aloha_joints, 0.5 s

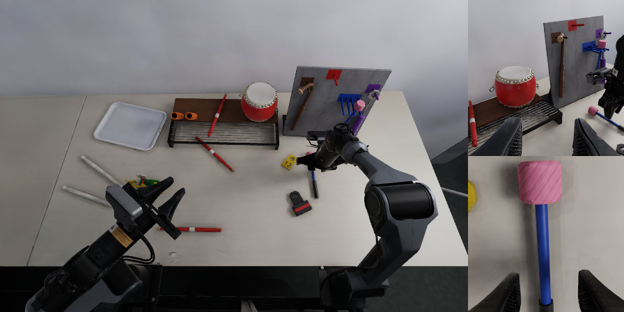R joints 7 111 -69 -1 49 6, 362 -267 49, 5 -1 -100, 3 -100 1, 38. L joints -42 29 -24 19 7 -20, 185 148 327, 77 -63 -11, -63 -77 -2, 31. Camera 0 0 850, 45 3 -89, 2 -100 -2
[-0.738, 0.504, -0.419, 0.339, 0.116, -0.341, 0.32, 0.121, 1.941, -1.199, -0.013, 0.863, 0.099, 0.40]

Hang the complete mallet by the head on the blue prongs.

[-0.738, 0.504, -0.419, 0.339, 0.116, -0.341, 0.33, 0.123, 2.019, -1.144, 0.000, 0.744, 0.094, 0.34]
